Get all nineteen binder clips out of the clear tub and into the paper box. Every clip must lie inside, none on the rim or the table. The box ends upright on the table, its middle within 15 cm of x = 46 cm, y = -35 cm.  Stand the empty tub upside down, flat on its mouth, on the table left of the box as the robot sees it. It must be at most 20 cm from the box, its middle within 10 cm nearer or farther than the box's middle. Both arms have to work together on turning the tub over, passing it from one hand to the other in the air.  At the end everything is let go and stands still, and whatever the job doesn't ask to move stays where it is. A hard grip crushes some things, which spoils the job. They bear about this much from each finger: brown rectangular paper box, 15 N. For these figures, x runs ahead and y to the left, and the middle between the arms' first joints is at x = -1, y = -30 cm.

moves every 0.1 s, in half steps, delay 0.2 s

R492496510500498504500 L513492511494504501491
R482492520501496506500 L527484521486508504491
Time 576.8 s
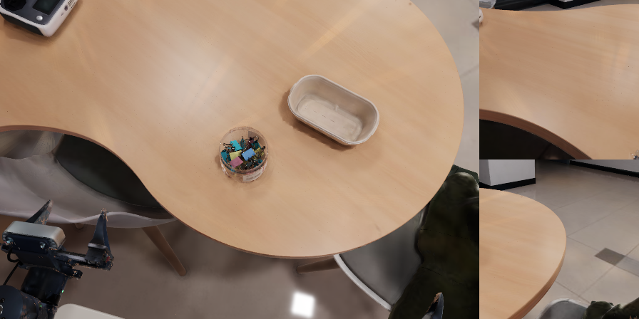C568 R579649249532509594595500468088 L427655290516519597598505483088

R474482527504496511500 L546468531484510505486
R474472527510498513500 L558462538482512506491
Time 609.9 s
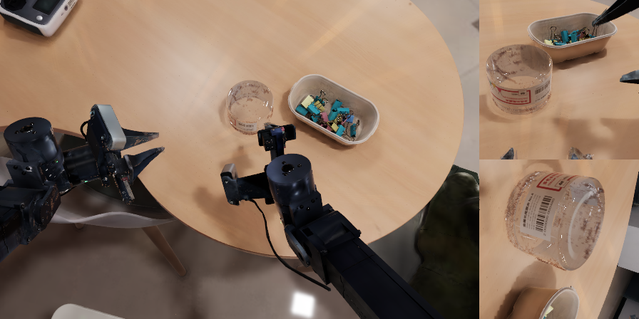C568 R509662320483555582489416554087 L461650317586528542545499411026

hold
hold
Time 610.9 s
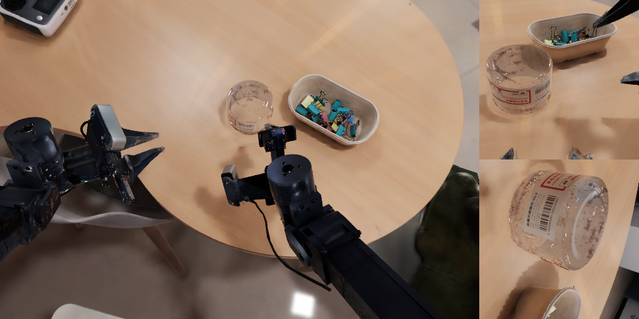C568 R509663319483555582489417554087 L461650317586528542545499411026

hold
hold
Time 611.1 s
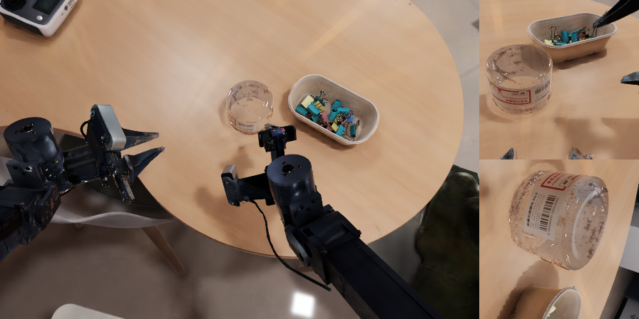C568 R509663319483555582489417554087 L461650317586528542545499411026

hold
hold
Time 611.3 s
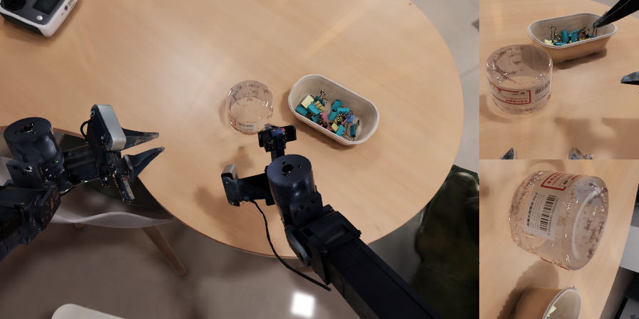C568 R509663319483555582489417554087 L461650317586528542545499411026

done
